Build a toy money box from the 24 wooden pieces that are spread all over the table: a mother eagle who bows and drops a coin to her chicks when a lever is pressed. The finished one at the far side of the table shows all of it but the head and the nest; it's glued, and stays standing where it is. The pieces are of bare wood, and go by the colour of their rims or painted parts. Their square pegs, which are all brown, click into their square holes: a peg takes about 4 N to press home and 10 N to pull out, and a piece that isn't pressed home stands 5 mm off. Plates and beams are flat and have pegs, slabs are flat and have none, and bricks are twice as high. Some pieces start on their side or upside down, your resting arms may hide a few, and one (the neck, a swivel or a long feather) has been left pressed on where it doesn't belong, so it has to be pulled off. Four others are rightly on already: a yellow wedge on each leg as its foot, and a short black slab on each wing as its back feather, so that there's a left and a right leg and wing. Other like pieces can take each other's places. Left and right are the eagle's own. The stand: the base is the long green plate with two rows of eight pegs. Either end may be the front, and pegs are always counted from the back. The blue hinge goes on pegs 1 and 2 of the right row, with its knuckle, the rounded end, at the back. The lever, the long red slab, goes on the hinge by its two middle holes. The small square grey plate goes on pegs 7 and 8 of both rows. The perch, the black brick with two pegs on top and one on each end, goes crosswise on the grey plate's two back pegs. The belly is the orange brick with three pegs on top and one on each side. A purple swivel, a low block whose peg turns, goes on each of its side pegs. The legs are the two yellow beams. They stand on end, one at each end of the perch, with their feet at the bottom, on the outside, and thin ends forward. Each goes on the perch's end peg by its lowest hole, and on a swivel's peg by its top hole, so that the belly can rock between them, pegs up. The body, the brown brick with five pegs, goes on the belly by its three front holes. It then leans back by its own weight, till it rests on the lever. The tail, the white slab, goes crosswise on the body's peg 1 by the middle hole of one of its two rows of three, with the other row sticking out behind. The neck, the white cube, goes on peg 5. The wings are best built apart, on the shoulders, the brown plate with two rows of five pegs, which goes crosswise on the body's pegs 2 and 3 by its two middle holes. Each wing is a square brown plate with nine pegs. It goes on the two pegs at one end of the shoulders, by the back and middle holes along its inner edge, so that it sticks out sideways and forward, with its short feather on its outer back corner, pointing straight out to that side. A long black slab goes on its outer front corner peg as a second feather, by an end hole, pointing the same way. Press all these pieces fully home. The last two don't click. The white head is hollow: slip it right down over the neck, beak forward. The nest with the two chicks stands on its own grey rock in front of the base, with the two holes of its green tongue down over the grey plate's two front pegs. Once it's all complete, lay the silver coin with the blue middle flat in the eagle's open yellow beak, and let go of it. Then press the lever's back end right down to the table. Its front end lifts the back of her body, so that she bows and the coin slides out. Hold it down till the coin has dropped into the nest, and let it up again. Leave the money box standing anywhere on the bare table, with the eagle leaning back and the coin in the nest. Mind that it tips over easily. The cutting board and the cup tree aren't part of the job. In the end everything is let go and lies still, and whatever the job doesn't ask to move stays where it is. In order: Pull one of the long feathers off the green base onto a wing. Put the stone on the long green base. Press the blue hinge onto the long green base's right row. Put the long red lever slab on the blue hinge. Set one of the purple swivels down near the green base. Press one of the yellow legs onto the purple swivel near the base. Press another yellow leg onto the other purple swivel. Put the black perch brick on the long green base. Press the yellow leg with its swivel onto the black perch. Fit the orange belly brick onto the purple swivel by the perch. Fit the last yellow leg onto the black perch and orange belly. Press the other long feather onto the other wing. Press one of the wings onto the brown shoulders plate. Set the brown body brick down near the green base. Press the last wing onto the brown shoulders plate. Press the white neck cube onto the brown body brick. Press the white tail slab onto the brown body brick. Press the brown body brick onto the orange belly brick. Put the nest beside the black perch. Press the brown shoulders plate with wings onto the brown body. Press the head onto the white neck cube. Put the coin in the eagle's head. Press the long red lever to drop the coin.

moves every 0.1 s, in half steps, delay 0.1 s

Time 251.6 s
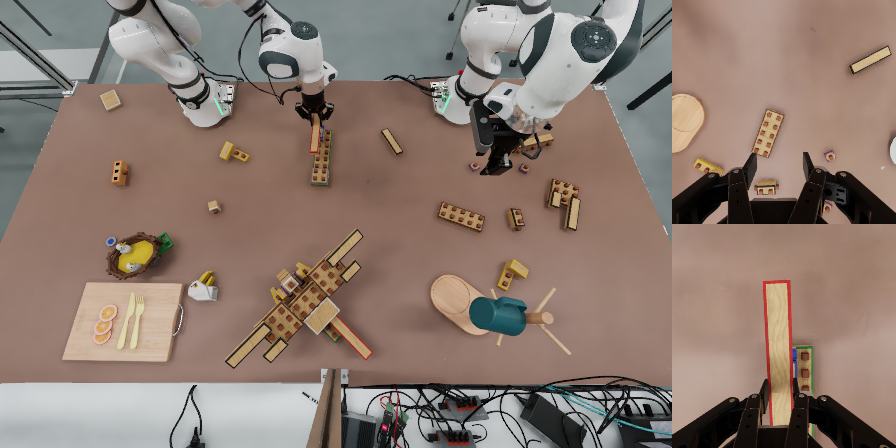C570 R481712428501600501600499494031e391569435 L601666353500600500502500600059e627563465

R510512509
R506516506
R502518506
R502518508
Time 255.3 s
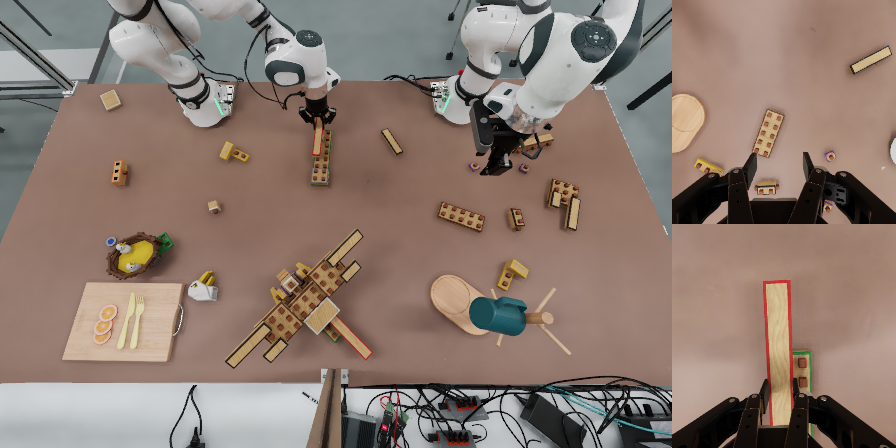C570 R483718429500600500600500493031e396573430 L600666353500600500502500600059e627563465

R494504502
R494504502
R494502502
R494502502
R494502502
R494502502
R498506502
R500510500
R498514500
R496518502
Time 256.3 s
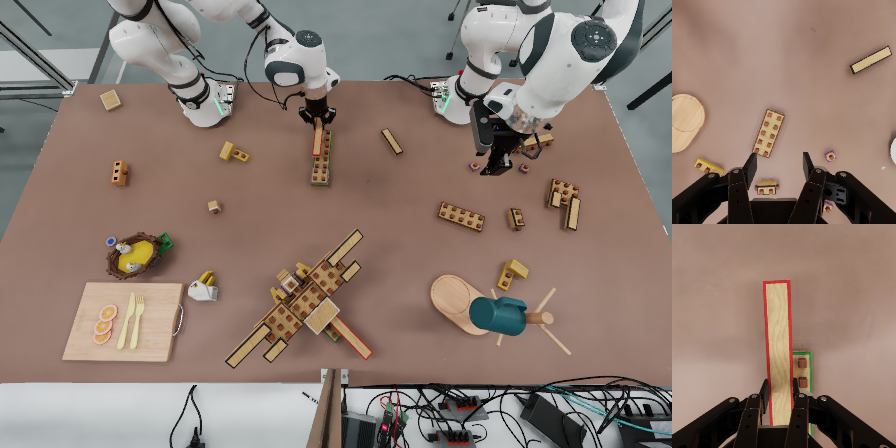C570 R483719429501600500600499493031e396573430 L600666353500600500502500600059e627563465

R492520504
R490522503
R488526505504500504490
R486528505506500504490
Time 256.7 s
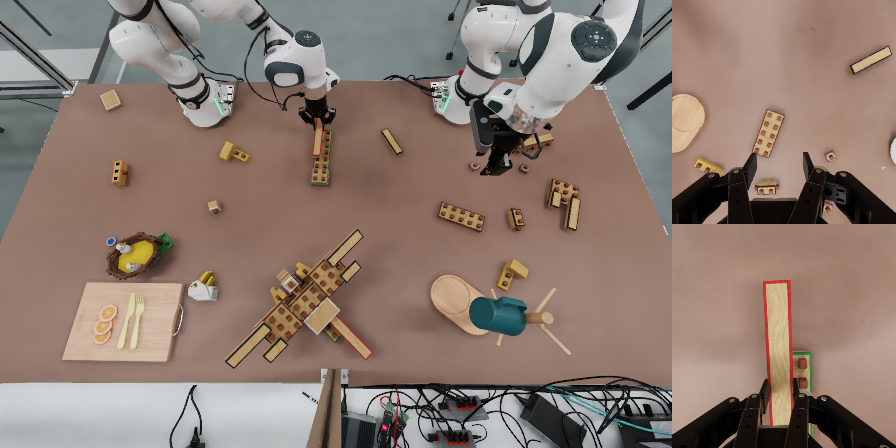C570 R483719429501600499600499493031e396573430 L600666353500600500502500600059e627563465

R486526505506500506490
R488524505506500504490
R488524505506500504490
R488524505506500504490
R488524505506500504490
R488524505506500504490
R488524505506500504490
R488524505506500504490
R492516504504500504490
R496508502502500502490
R498502500
R500496498500500500490
R500496498500500500522
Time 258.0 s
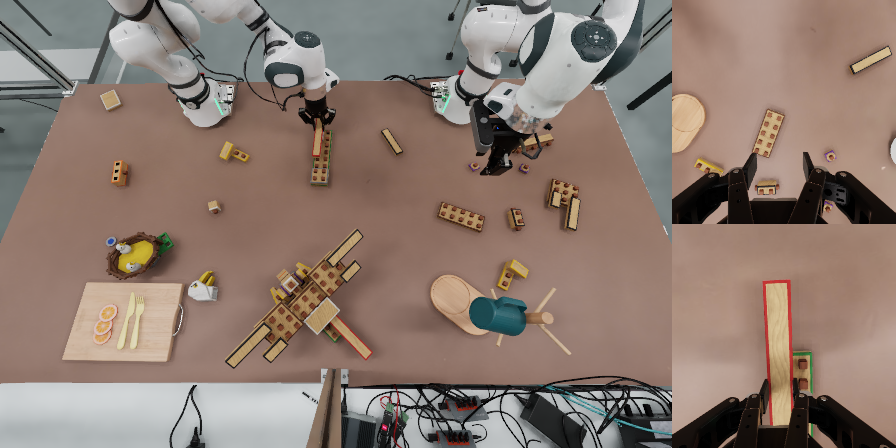C570 R483720429501600499600499493032e396573430 L600666353500600500502500600059e627563465

R500496498500500500522
R500496498500500500522
R502496498500500500516
R506494496
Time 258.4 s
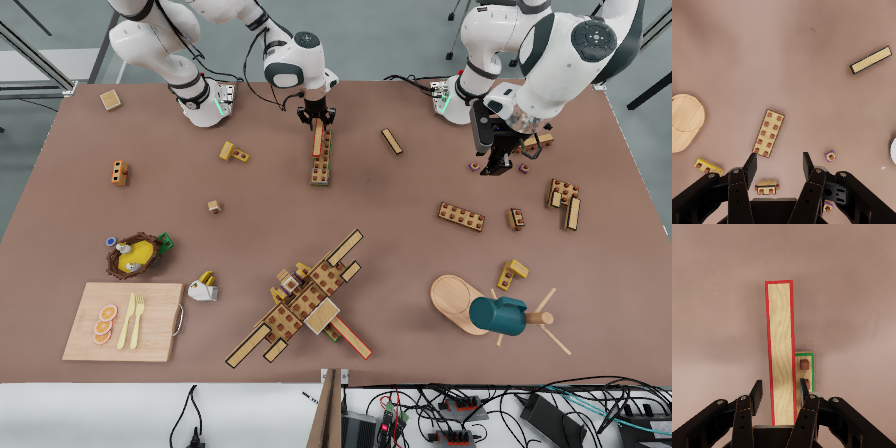C570 R482720429501600499600499493052e396573430 L600666353500600500502500600059e627563465

R506494496
R506494496
R506494496
R506494496
R506494496
R504494496
R502496498
